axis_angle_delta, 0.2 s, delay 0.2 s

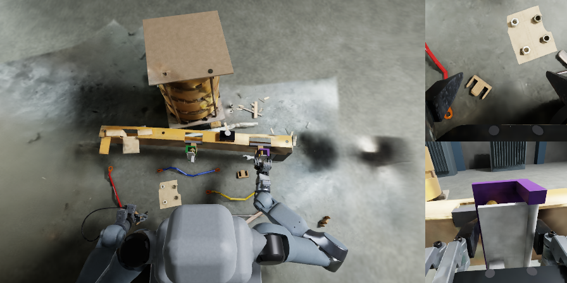R 462 -331 331, 98 -12 -15, -12 -99 -1, 54. L 154 378 234, 43 -7 -90, -15 -99 0, 101. Camera 57 -22 1546, 36 -2 -93, -2 -100 1

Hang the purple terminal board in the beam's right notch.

right position: 0.0 0.0 -1.1; rotation: -0.10 -0.77 -0.63 0.2; gripper: 4.0
left position: 0.0 0.0 0.0
